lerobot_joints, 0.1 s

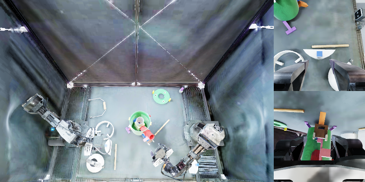R joints 47 16 25 -56 80 125, -111 -126 113, 73 44 -53, -59 80 -14, 59. L joints -37 -36 42 20 58 -43, -106 225 212, -3 -52 -86, -100 3 2, 38. Camera -248 10 1228, 45 -1 -89, 0 -100 1
{"right_j1.pos": 47.1, "right_j2.pos": 15.7, "right_j3.pos": 25.3, "right_j4.pos": -56.4, "right_j5.pos": 80.3, "right_j6.pos": 124.6, "right_grip.pos": 94, "left_j1.pos": -36.8, "left_j2.pos": -36.0, "left_j3.pos": 42.3, "left_j4.pos": 20.0, "left_j5.pos": 58.2, "left_j6.pos": -43.2, "left_grip.pos": 61}

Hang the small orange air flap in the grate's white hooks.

{"right_j1.pos": 48.2, "right_j2.pos": 12.2, "right_j3.pos": 18.8, "right_j4.pos": -45.7, "right_j5.pos": 83.6, "right_j6.pos": 94.7, "right_grip.pos": 61, "left_j1.pos": -37.1, "left_j2.pos": -34.3, "left_j3.pos": 42.4, "left_j4.pos": 19.9, "left_j5.pos": 58.1, "left_j6.pos": -43.5, "left_grip.pos": 62}
